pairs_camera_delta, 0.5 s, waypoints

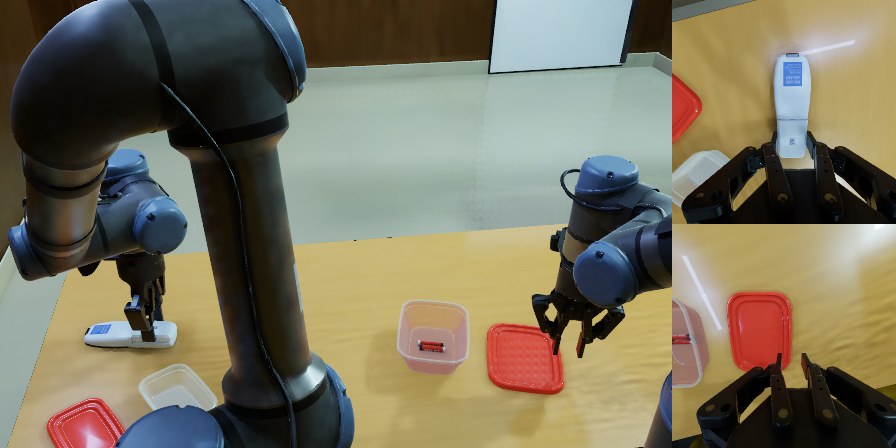R 369 196 1073, 0 86 51, 98 9 -15, 32. L -315 177 1161, 1 86 51, 5 -51 86, 44. Camera 775, 0 -86 -51

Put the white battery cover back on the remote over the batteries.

R: position x=+0 y=+0 z=+1 grip=-1 | L: position x=-2 y=+2 z=+1 rotation rx=-0.3 ry=-0.6 rz=+0.1 grip=-34
